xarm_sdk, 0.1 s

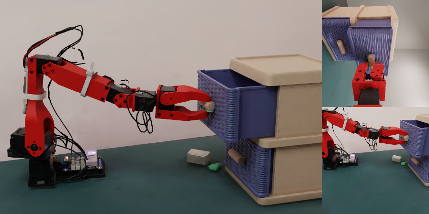R 213 -55 131, 97 -25 -7, 6 -3 100, 13. Camera 69 -628 287, 15 95 -27, 99 -16 0
arm.set_servo_cartesian([212.8, -54.8, 130.6, 93.9, -0.9, 75.4])
arm.set_gripper_position(142)

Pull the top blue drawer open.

arm.set_servo_cartesian([191.7, -60.3, 127.0, 94.3, -0.8, 74.1])
arm.set_gripper_position(0)
